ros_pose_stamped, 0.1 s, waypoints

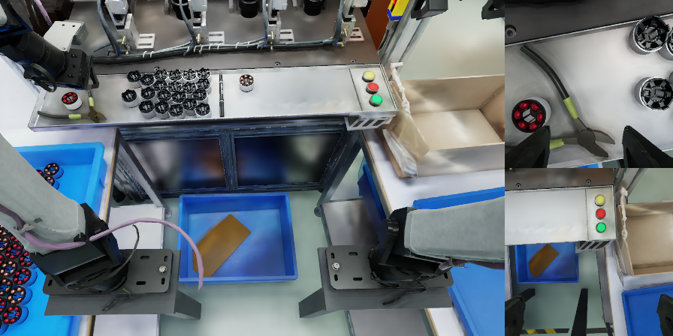R 272 -272 311, 46 1 -89, 0 -100 -1, 90. L 376 347 84, 40 -6 -91, -14 -99 0, 49. Camera -96 1 557, 48 -2 -88, -2 -100 1
right_pose: {position: {x: 0.2723, y: -0.2725, z: 0.3106}, orientation: {x: -0.972, y: 0.002, z: -0.235, w: 0.004}}
right_gripper: {position: 0.0896}
left_pose: {position: {x: 0.3764, y: 0.3470, z: 0.0841}, orientation: {x: 0.976, y: -0.070, z: 0.207, w: 0.014}}
left_gripper: {position: 0.0487}

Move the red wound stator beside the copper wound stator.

right_pose: {position: {x: 0.2723, y: -0.2724, z: 0.3106}, orientation: {x: -0.972, y: 0.001, z: -0.235, w: 0.004}}
left_pose: {position: {x: 0.3702, y: 0.4103, z: 0.0739}, orientation: {x: 0.968, y: -0.143, z: 0.205, w: 0.039}}
left_gripper: {position: 0.0488}
